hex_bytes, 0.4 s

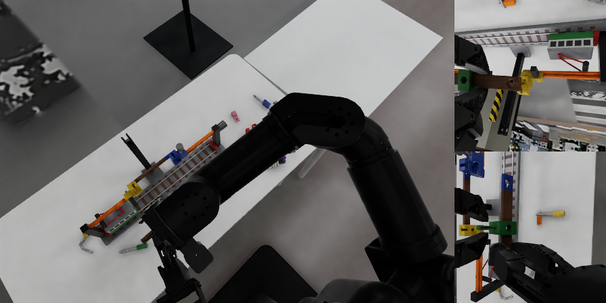R -183 774 140, -26 94 24, -73 -3 -69, 16. L -190 809 97, -44 41 80, -26 -91 33, 18. Camera 1053, 0 92 39, 100 0 0

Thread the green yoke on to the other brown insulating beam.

8018017937FA805803CD4800800800800800800FFF
